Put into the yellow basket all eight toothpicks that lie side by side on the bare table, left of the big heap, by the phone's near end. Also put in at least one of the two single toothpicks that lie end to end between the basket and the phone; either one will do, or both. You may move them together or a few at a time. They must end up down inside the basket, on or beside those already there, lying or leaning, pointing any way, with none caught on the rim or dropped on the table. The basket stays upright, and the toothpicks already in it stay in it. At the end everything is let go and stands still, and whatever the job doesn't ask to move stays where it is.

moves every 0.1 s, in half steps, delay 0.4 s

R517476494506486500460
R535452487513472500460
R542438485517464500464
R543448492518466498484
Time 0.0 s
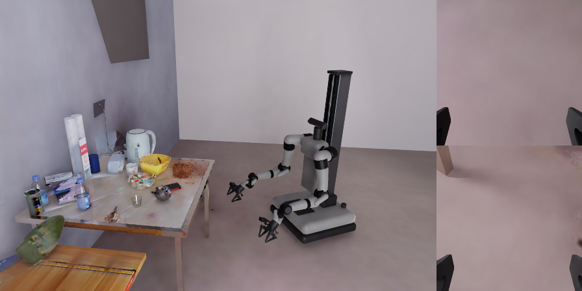C520 R523807783427566484463481591089e636755818 L571810656436567462468522592089e677755705

R548452492518466498500
R548450490518464498500
R546448489517464500500
R544446490519464501500
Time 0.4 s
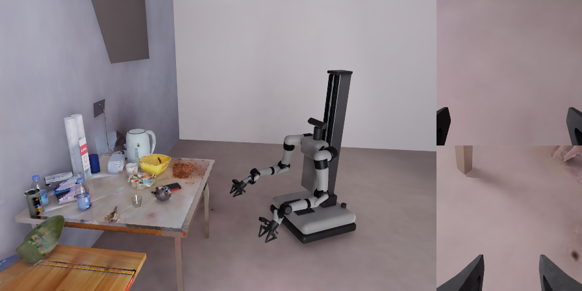C520 R529796779430567475446473579039e637752828 L571810656436567462468522592089e677755705

R545444489520464499500
R543440488518464498500
R538434488516466502500
R543440488517466500500
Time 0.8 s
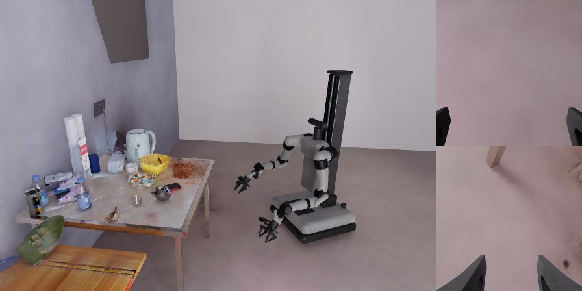C520 R540785776439572466426465557039e635743843 L571810656436567462468522592089e677755705

R548444485518464498500
R543440488519464501500
R541438487518464502500e468400535
R544440484517464500500e468394529
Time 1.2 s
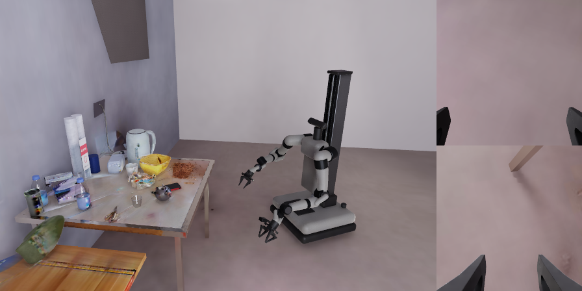C520 R547775773447575461416460536039e631732851 L571810656436567462468522592089e677755705

R542436485517464500500
R537432486518464502500
R542436483516464502500
R539432487516464502500
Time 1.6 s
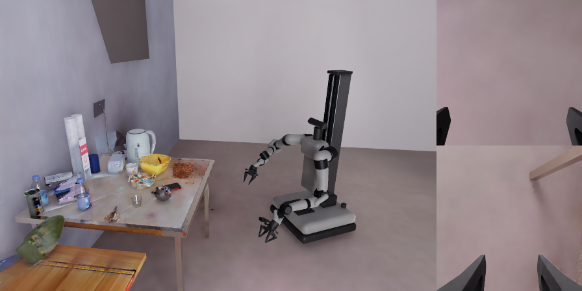C520 R557765770458581459410458510039e626715858 L571810656436567462468522592089e677755705

R535426485518464504500
R538428484518464504500
R538428484516464504500
R536428483516464504500
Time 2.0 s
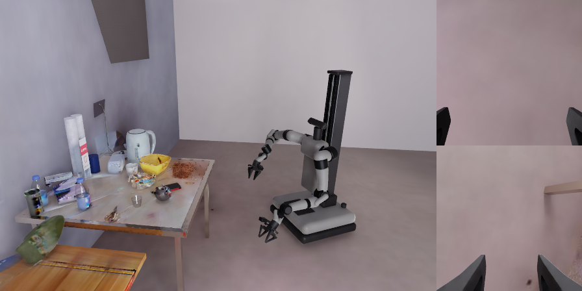C520 R565754767470586458410460482039e623695860 L571810656436567462468522592089e677755705

R540432485516464504500
R543434482516464504500
R542436483518464504500
R541436481516464504500
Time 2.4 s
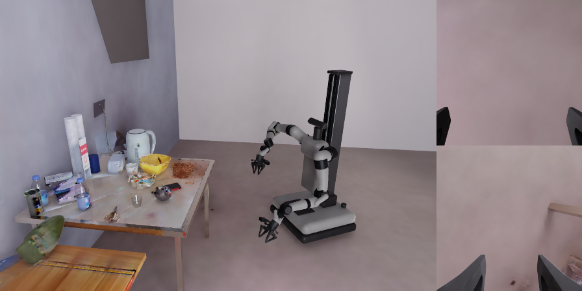C520 R573741764479590462418463456039e623680859 L571810656436567462468522592089e677755705

R545438480516464502500
R546438478516464502500e504460482
R544434478516462502500e503456480
R544432480516462502500
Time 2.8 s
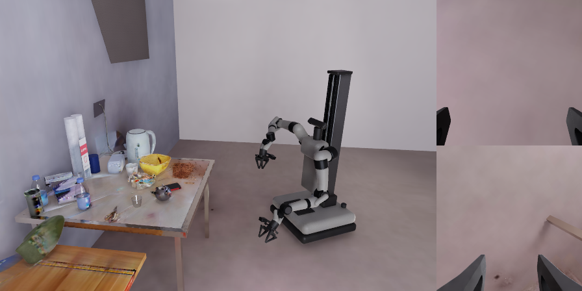C520 R581730761487594469432468434039e625670858 L571810656436567462468522592089e677755705

R539432480514464503500
R544438480515464501500
R543440482517464500500e494466470
R544440480517464500500e495460466
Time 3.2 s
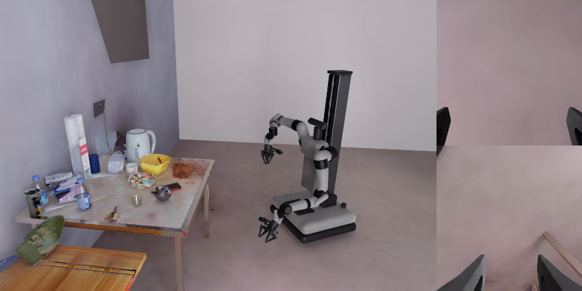C520 R591718758494597477452478415039e625664855 L571810656436567462468522592089e677755705

R544436480516464504500
R544436480516464504500
R543438482516464502500
R545440480517464500500e495464456
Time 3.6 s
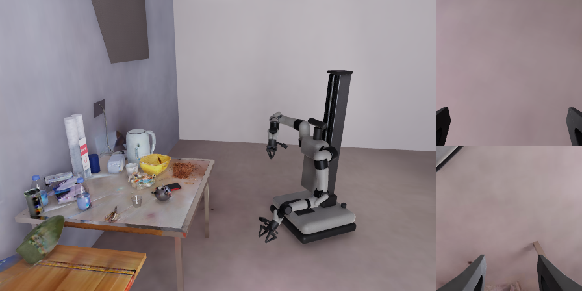C520 R599707755500599488474488404039e623659850 L571810656436567462468522592089e677755705

R529462485508476501500e505468470
R513482494503492503500
hold
hold
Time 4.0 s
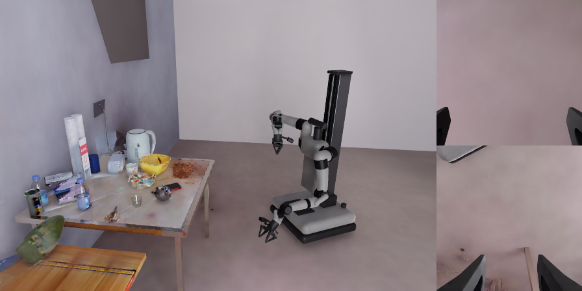C520 R607695751501600498498498400039e621654844 L571810656436567462468522592089e677755705

hold
hold
hold
hold
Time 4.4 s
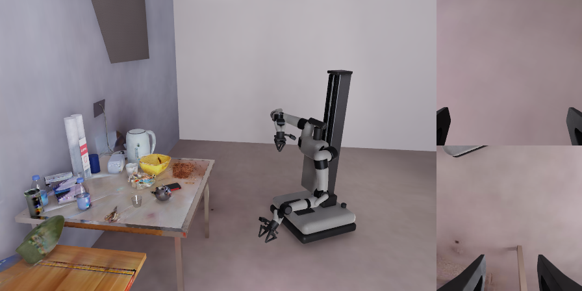C520 R608692750499600499502499400039e622651841 L571810656436567462468522592089e677755705

B505502500
B509504500
B514505499
B517506499
B518507498
B518507498
B518507498
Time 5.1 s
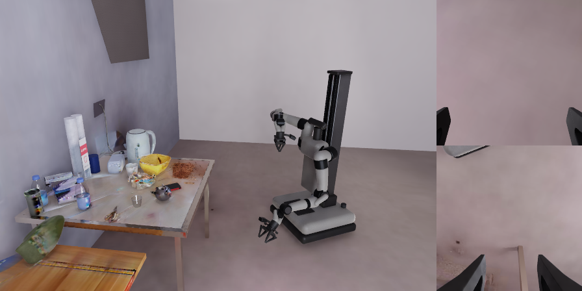C520 R607692750499600499502499400039e621651840 L570810655436567462468522592089e676755704

B518507498
B519507498
B519507498
B519507498
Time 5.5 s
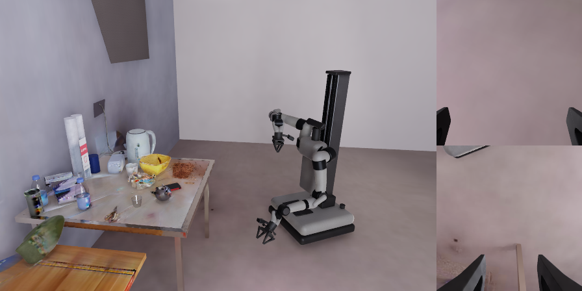C520 R603692747499600499502499400039e617651837 L566810652436567462468522592089e672755701

B519508498
B518508498
B518508498
B518507498
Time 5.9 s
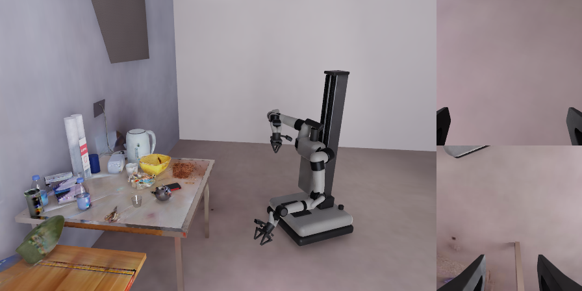C520 R599692744499600499501499400039e614651834 L561810650436567462469522592089e668755698

B518507498
B519507498
B519507498
B519507498
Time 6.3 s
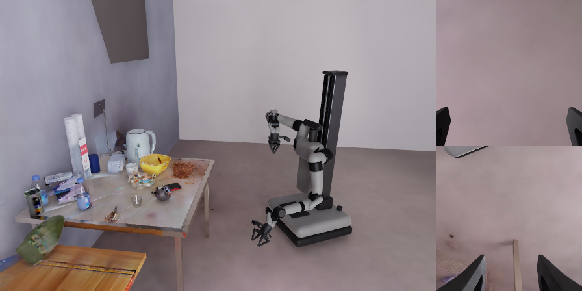C520 R596692741499600499501499400039e610651831 L557810647435567463469522593089e663755695

B518507498
B518507498
B518507498
B518507498
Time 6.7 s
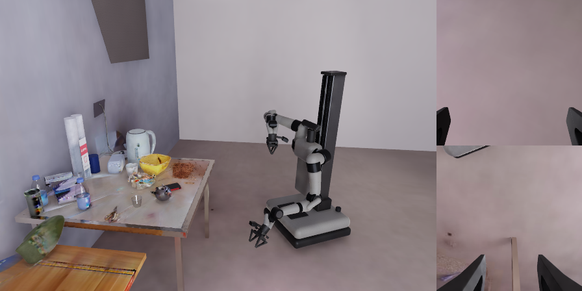C520 R591692738499600499500499400039e607651829 L553810644435567463469522593089e659755692

B518507498
B518507498
B519508498
B519508498
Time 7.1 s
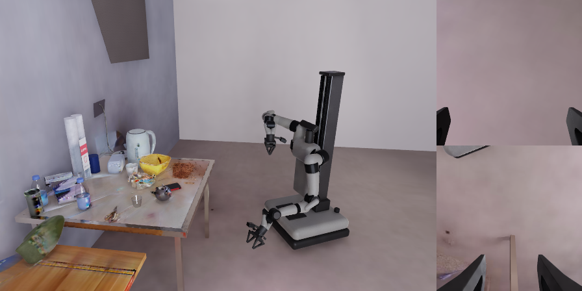C520 R587692735499600499500499400039e603651826 L548810641435567463470522593089e655755689

B519508498
B519507498
B518507498
B518507498
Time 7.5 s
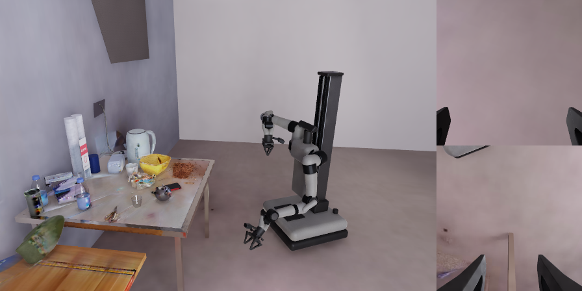C520 R584692732499600499500499400039e599651823 L544810639435567463470522593089e651755686

B518507498
B518507498
B518507498
B518507498
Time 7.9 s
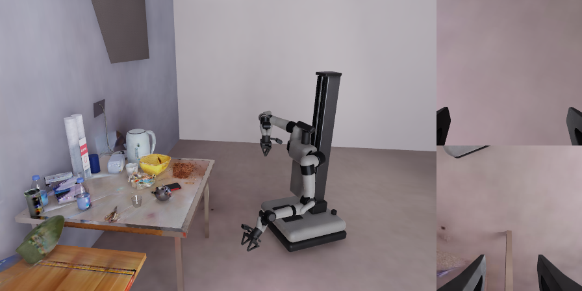C520 R579692729499600499499499400039e596651820 L539810636435567464470522593089e647755682

B519507498
B519507498
B519507498
B519508498
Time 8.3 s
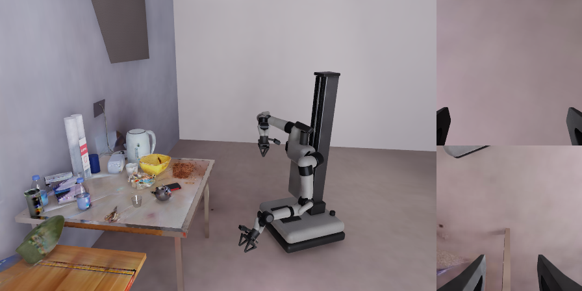C520 R575692727499600499499499400039e592651817 L535810633435567464471522593089e642755679

B518508498
B518508498
B518507498
B518507498
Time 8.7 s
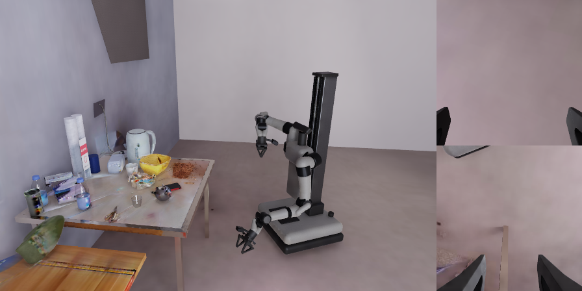C520 R571692724499600499498499400039e588651814 L530810631435567464471522593089e638755676

B518507498
B518507498
B518507498
B519507498
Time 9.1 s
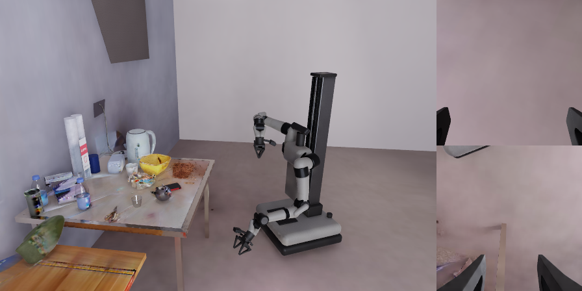C520 R567692721499600499498499400039e585651811 L526810628434567464472522593089e634755673

B519507498
B519507498
B518508498
B518508498
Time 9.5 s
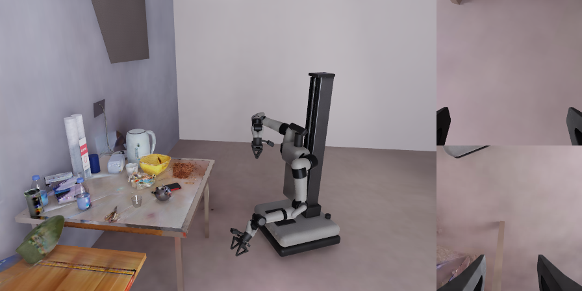C520 R563692718499600499498499400039e581651808 L522810626434567465472522593089e630755670

B518508498
B518507498
B519507498
B519507497
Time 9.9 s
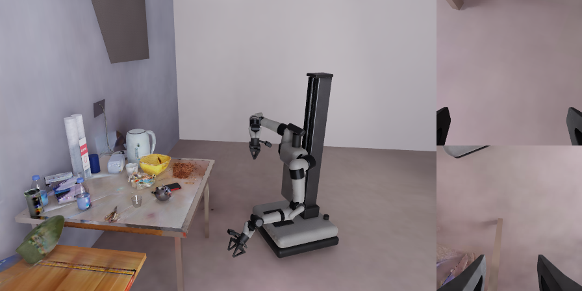C520 R559692715499600499497499400039e577651805 L517810623434567465472522594089e625755667

B519507498
B518507498
B518507498
B518507498
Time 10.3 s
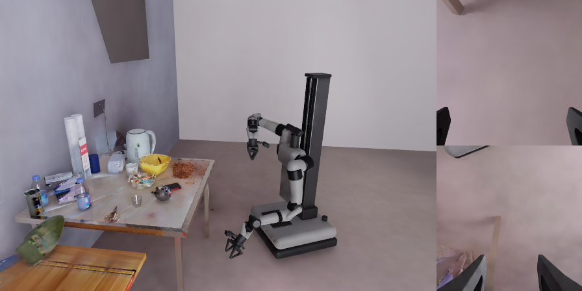C520 R555692713499600499497499400039e573651803 L513810620434567465473522594089e621755664

B518507498
B518507498
B518507498
B519508498
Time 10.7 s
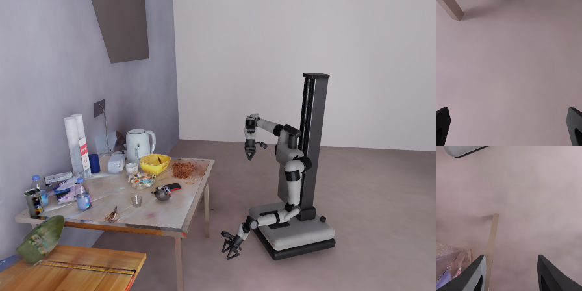C520 R551692710499600499496499400039e570651800 L508810618434567466473522594089e617755661

B519508498
B519508498
B519507498
B518507498
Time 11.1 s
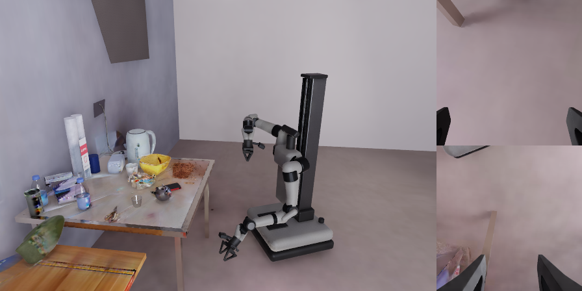C520 R547692707499600499496499400039e566651797 L504810615434567466473522594089e613755658

B518507498
B518507498
B518507498
B518507498
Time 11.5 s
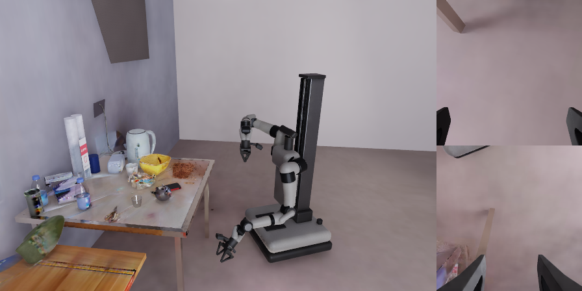C520 R543692705499600499496499400039e562651794 L499810613434567466474522594089e608755655

B518507498
B518507498
B519508498
B519508497
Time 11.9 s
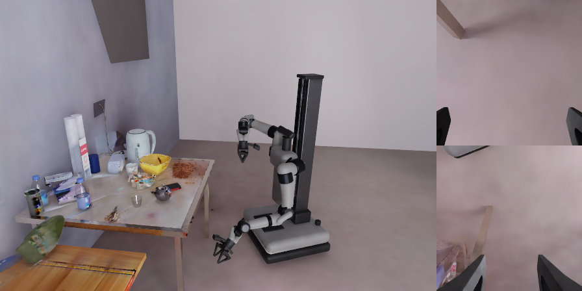C520 R539692702499600499495499400039e558651792 L495810610433567466474522594089e604755652

B519508498
B519507498
B518507498
B518507498
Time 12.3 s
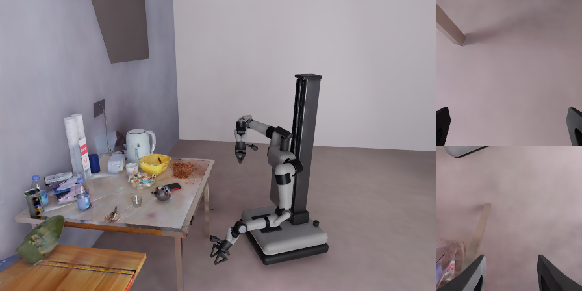C520 R534692699499600499495499400039e555651789 L490810608433567467475522594089e599755650

B518507498
B518507498
B518507498
B518507498
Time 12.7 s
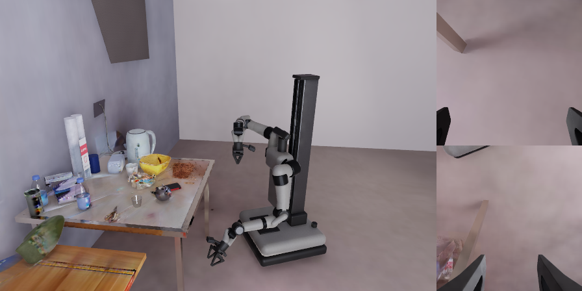C520 R530692697499600499494499400039e551651786 L486810605433567467475522594089e595755647

B518508498
B518508498
B519508498
B519507498
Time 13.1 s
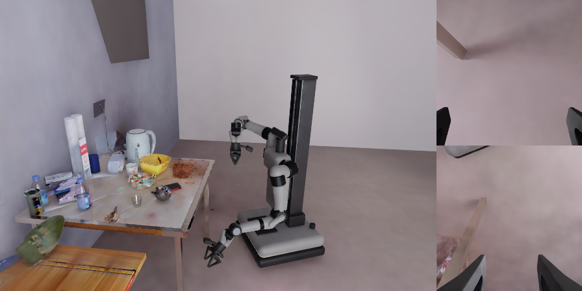C520 R526692694499600499494499400039e547651783 L481810603433567467475522594089e591755644

B519507498
B519507498
B518507498
B518507498
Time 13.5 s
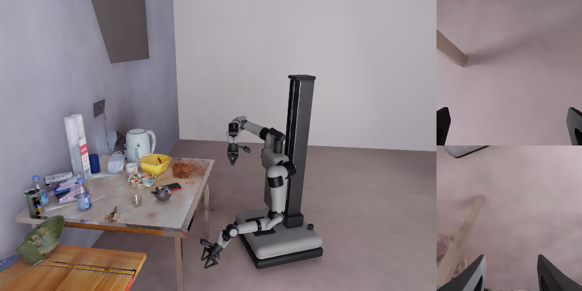C520 R522692691499600499493499400039e543651781 L477810601433567467476522595089e586755641

B518507498
B518507498
B518508498
B518508498
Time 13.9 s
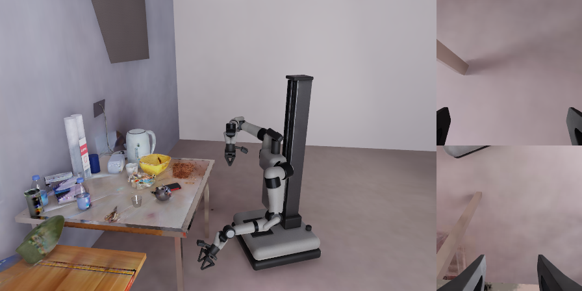C520 R518692689499600499493499400039e539651778 L472810598433567468476522595089e582755638

B518508498
B518507498
B519507498
B519507498
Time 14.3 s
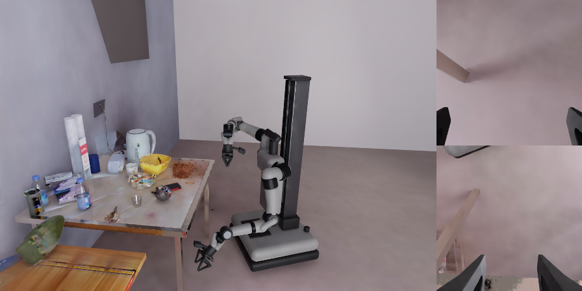C520 R514692686499600499493499400039e535651776 L467810596433567468477522595089e577755635

B519507498
B518507497
B518507498
B518507498
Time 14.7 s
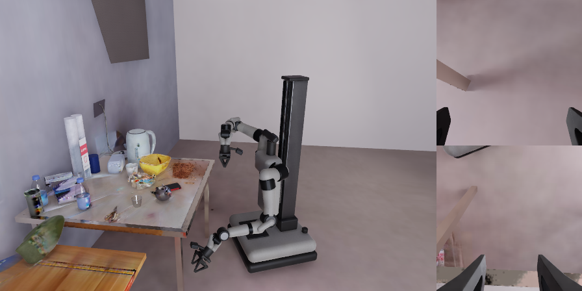C520 R509692684499600499492499400039e531651773 L462810593432567468477522595089e573755632

B518508498
B518508498
B518508498
B518507498
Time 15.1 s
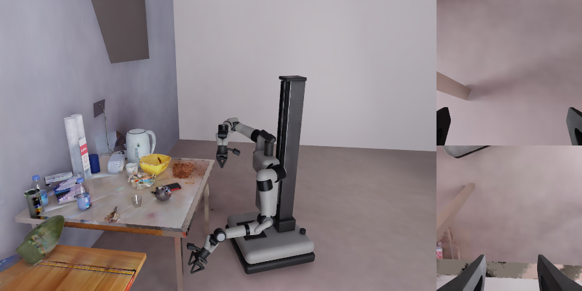C520 R505692681499600499492499400039e528651770 L458810591432567469477522595089e569755630

B519507498
B519507498
B519507498
B519507498
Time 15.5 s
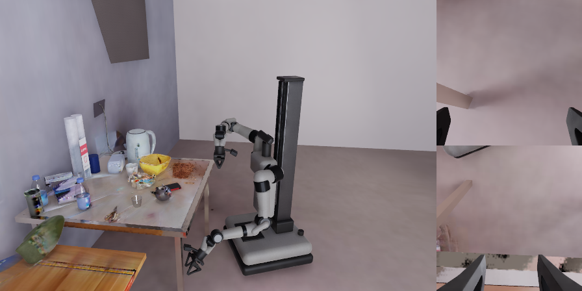C520 R501692679499600499491499400039e524651768 L454810589432567469478522595089e564755627

B518507498
B518508498
B518508498
B518508498
